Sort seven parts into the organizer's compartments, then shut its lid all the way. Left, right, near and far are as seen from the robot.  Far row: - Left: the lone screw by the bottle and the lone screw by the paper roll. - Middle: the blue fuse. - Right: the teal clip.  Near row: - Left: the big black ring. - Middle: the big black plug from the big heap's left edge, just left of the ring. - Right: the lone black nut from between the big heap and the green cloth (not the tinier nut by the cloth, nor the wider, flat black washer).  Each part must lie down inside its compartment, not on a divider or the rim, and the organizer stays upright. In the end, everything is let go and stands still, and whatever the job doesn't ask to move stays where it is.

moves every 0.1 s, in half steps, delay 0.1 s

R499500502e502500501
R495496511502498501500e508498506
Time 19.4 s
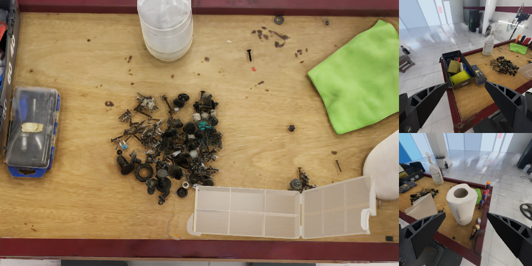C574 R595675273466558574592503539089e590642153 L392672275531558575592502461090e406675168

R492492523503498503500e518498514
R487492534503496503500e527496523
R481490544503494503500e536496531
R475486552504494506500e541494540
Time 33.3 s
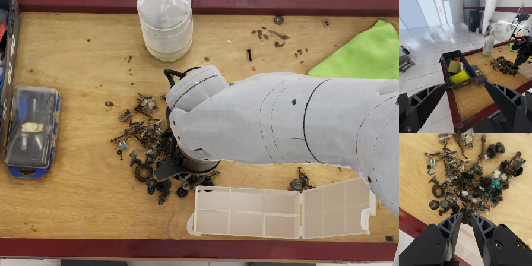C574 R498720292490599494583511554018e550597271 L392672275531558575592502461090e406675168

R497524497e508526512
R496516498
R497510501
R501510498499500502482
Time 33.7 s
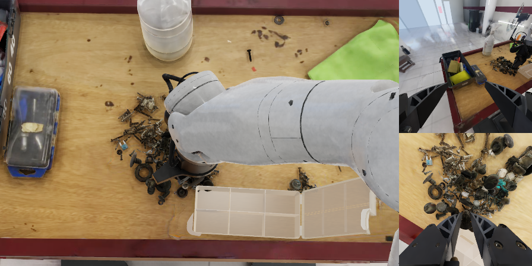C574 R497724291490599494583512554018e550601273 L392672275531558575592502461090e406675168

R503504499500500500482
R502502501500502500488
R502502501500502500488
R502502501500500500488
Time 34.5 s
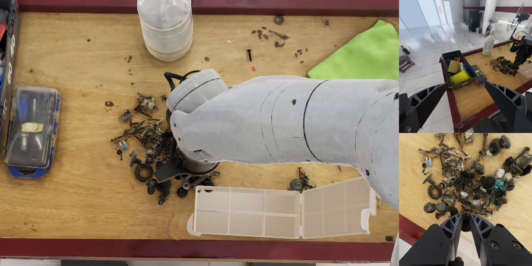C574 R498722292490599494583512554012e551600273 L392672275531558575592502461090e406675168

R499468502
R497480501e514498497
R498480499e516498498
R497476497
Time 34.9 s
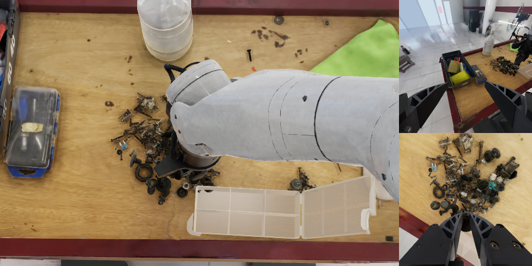C574 R498717293490599494583511554012e553597271 L392672275531558575592502461090e406675168

R496470498
R498482499
R498494499
hold
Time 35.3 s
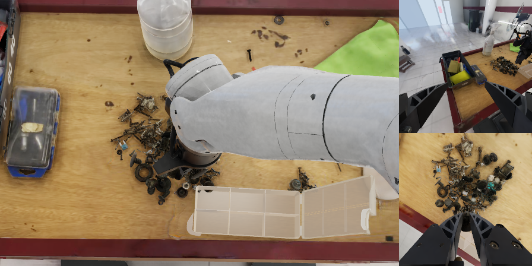C574 R498714293490599494583512554012e554595270 L392672275531558575592502461090e406675168

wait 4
R502500496e500498500
R507500494503492499490e499494497
R513502495507482499490e501490494
R519504491508476497490e503486493
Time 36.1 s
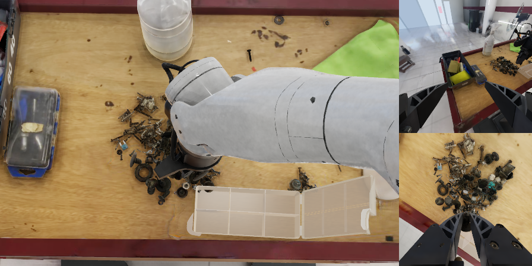C574 R499714292491599496579510560012e554594269 L392672275531558575592502461090e406675168

R526504485509470495490e504484491
R529502480511464496490e506480487
R530502472508460497490e506478485
R532502466506456496490e505478485
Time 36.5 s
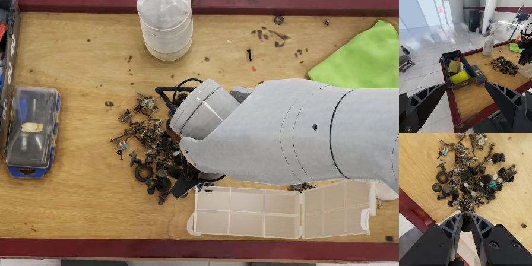C574 R504714289494600500564504577012e555591267 L392672275531558575592502461090e406675168

R534502462504454495490e505478483
R535502456502456496490e505478483
R533500454500458496490e505478483
R533500454500460496490e505480485
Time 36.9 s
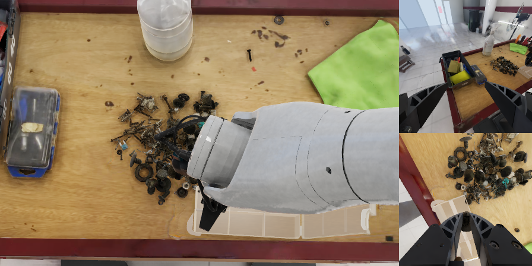C574 R512715280497600502530499595012e556586264 L392672275531558575592502461090e406675168

R529500458498464495490e505484485
R527498464498470495490e505486489
R521498472497478497490e504488491
R514500482498488499490e502492495
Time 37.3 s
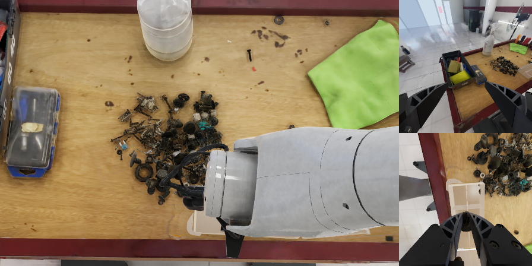C574 R516715273500600501509499600012e557584262 L392672275531558575592502461090e406675168

R507500494e502496496
hold
hold
hold
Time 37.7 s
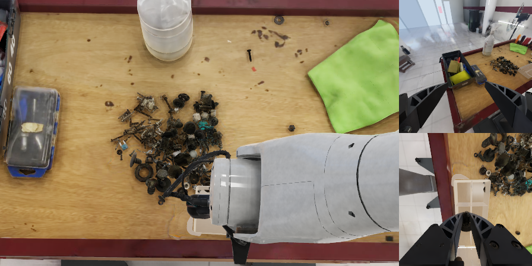C574 R518715272500600500506500600012e557583261 L392672275531558575592502461090e406675168

hold
R502510496
R504522495
R508530492
R508530492498498499490
R505522493
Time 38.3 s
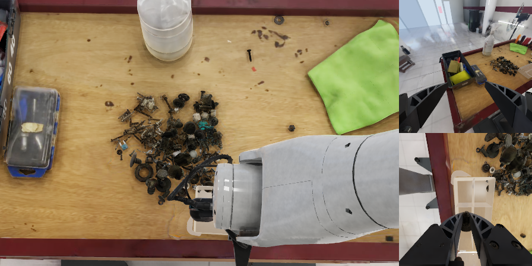C574 R518719271500600500505500600012e556586263 L392672275531558575592502461090e406675168

R503522499
R501526503
R501522503
R499512502501500498514
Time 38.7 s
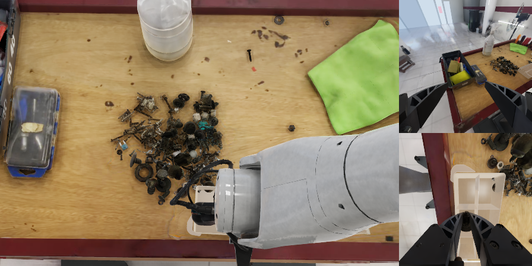C574 R519724270500600500505500600012e555589266 L392672275531558575592502461090e406675168

R499504502500500500507
hold
hold
hold
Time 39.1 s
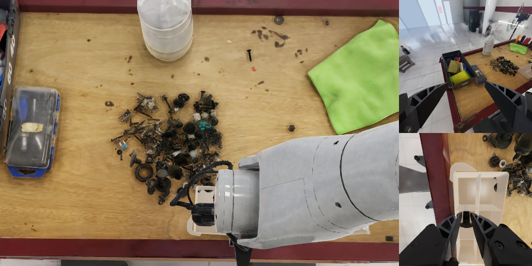C574 R519724270500600500505500600019e555590267 L392672275531558575592502461090e406675168

hold
hold
R500488500
R500476500
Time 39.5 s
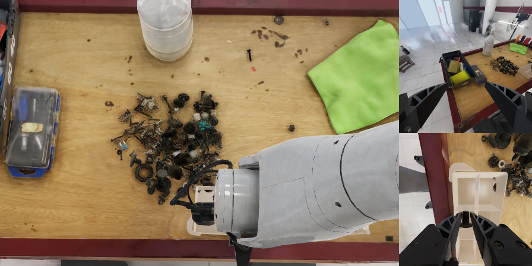C574 R519724270500600500505500600019e555589266 L392672275531558575592502461090e406675168

R500470500
R496472500
R492472503
R489472504
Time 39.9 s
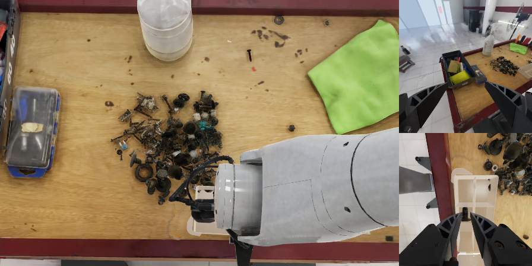C574 R519719271500600500505500600019e556585263 L392672275531558575592502461090e406675168

R489472504
R490476502
R495488502
R498496499
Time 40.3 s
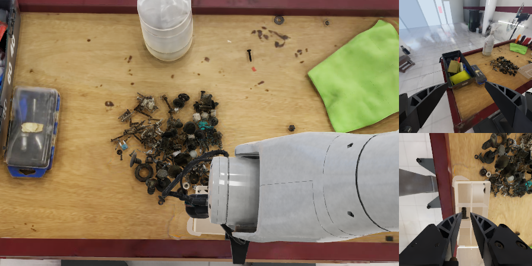C574 R517714272500600500505500600019e557582261 L392672275531558575592502461090e406675168

hold
hold
R491500500501502503500e497500501
R464504506504506511500e497508507
R429506513509514519500e495518517
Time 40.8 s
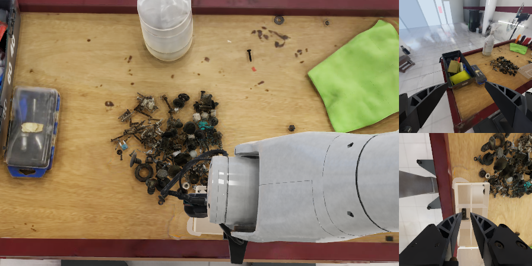C574 R515714272498600500507500600019e556583261 L392672275531558575592502461090e406675168

R402506518510524526500e491528525
R389504523511532531500e490534528
R390502531510540533500e489538530
R400498533509546528500e487542529
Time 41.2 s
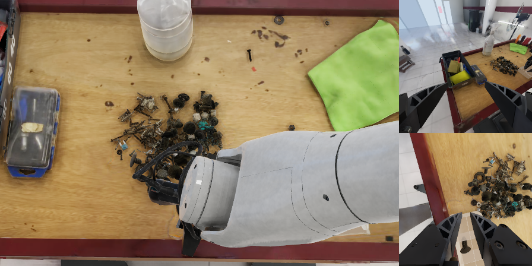C574 R495715277479597511529496596019e555588266 L392672275531558575592502461090e406675168

R420496533507552523500e488544527
R439498525504552517500e489544526
R461500520500550509500e490542522
R477502512498544505500e490536518
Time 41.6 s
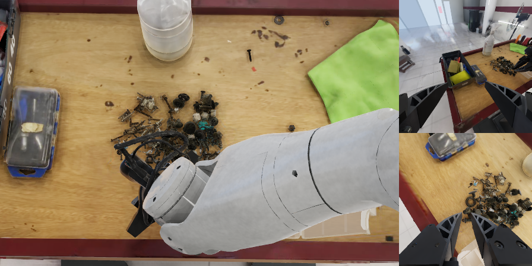C574 R480714284473592527567498574019e553598271 L392672275531558575592502461090e406675168

R488504503497534503500e493526512
R496504500498520499500e494516508
R496502498498506499500e497508503
hold
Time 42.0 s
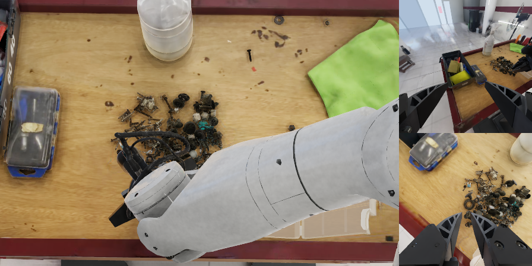C574 R479715285477593530579500562019e552602273 L392672275531558575592502461090e406675168

hold
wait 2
R493508506
R489516510
R489522515
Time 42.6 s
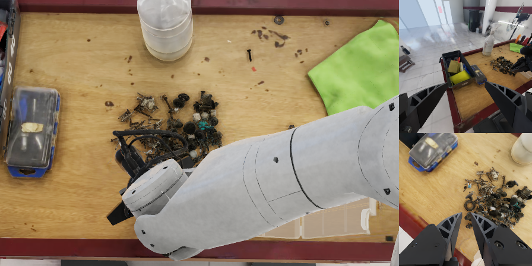C574 R477716286477593529579500562019e551603274 L392672275531558575592502461090e406675168

R491524516
R491522516
R489522515
R493516510
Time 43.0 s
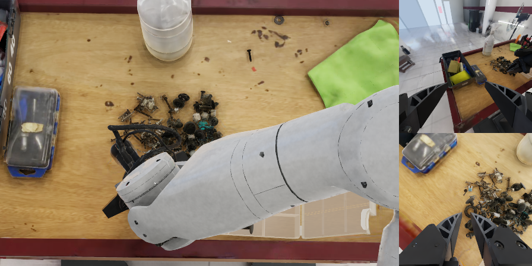C574 R475720289477593529579500562019e548606275 L392672275531558575592502461090e406675168

R497518507
R494524508
R494528508
R494526508
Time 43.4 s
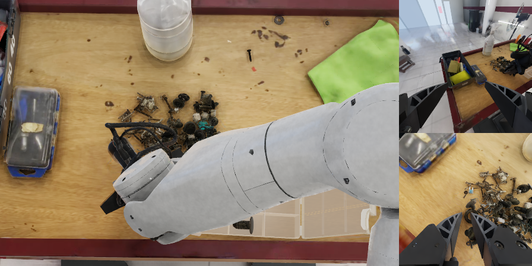C574 R473724290477593529579500562019e546609276 L392672275531558575592502461090e406675168

R498518505
R501512503
R502506501
R502504501
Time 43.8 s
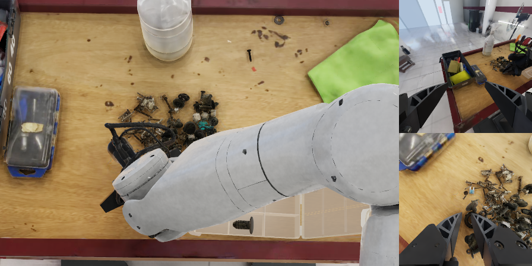C574 R473727291477593529579500562019e544612277 L392672275531558575592502461090e406675168

R500502500500500500481
R500502500500500500481
R502500501500500500493
R502500501500500500493
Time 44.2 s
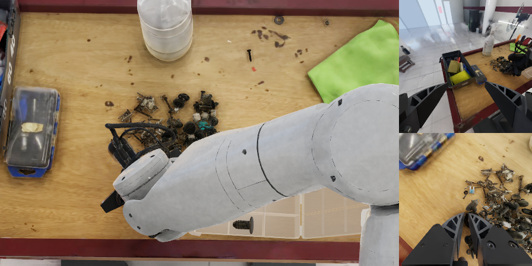C574 R473728291477593529579500562007e544612277 L392672275531558575592502461090e406675168

R502500501502500501493
R502488501
R501476498
R499474502
R504476495
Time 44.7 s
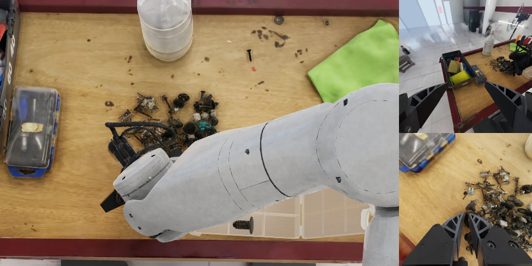C574 R473725291477593530579500562007e545610276 L392672275531558575592502461090e406675168

R509476489
R511474485
R511474485
R507480490
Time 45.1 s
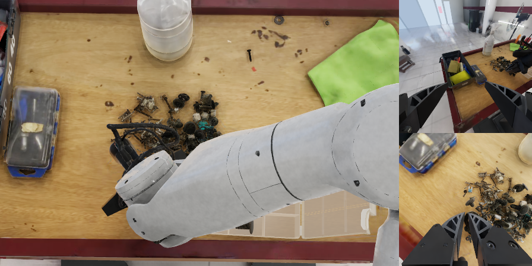C574 R475720289477593529579500562007e548607275 L392672275531558575592502461090e406675168

R507480490
R510478487
R510476487
R510474487
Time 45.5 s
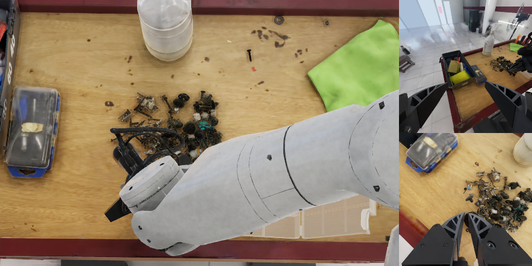C574 R477716286477593529579500562007e550603274 L392672275531558575592502461090e406675168

R507480490
R504490495
R501496498
hold
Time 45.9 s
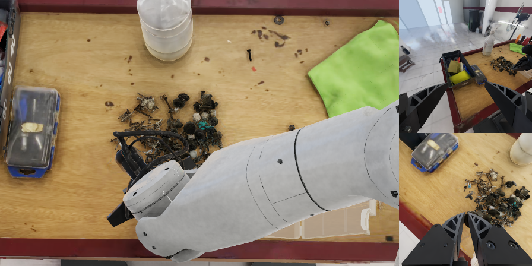C574 R478714285477593529579500562007e552601273 L392672275531558575592502461090e406675168

hold
R503498499498504499493e505506502
R508500492492514499493e521524507
R519504482484524497493e543550512
R532504477477534497493e560572513
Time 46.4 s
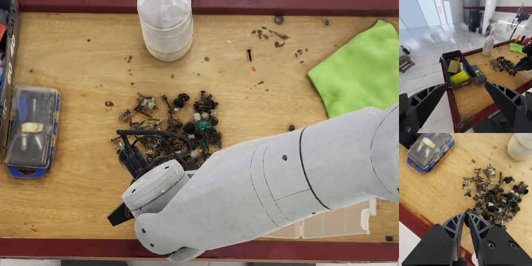C574 R481714283481595526584502554007e557607274 L392672275531558575592502461090e406675168

R546504470472538494493e571584507
R561506466469538491493e573590497
R568506464468536488493e571588487
R567504466469530486493e563576482
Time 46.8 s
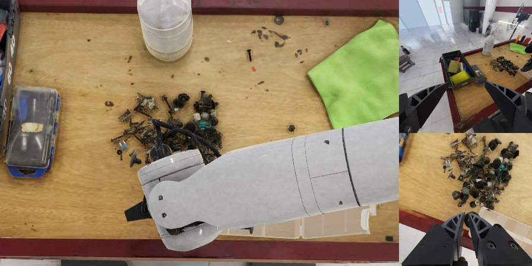C574 R492715276493599511595503532007e569621275 L392672275531558575592502461090e406675168

R556502472476522490493e547558481
R535500485485514494493e531536485
R514500493495506498493e514514493
hold
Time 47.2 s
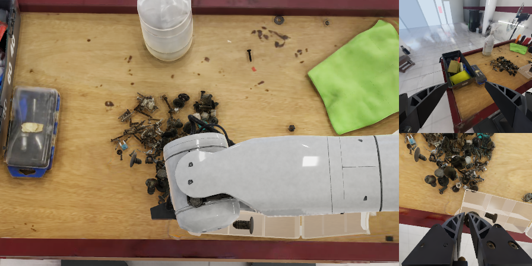C574 R502716271501600496598500518007e578632272 L392672275531558575592502461090e406675168

hold
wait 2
R505510498
R511520494
R513526490
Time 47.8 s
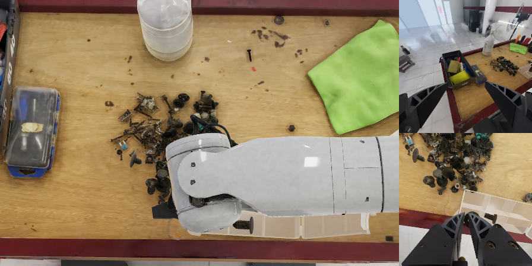C574 R503717271501600497598500518007e578633271 L392672275531558575592502461090e406675168

R508528492
R503528497
R503528499
R500528500
